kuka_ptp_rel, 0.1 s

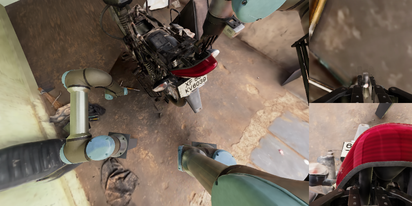R joints 92 -91 84 -84 -91 -40, 480 -156 837, 1 -1 -100, -67 74 -1, 20. L joints 105 -9 87 -169 -90 -91, 543 581 45, -1 0 -100, -96 -28 1, 14. Camera 77 3 1220, 32 8 -94, 11 -99 -5

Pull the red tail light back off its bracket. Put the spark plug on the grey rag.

R: GRIP(0.0)
L: PTP_REL {A1 1.40, A2 -1.71, A3 4.24, A4 -2.34, A5 0.00, A6 0.59}
L: GRIP(0.2)
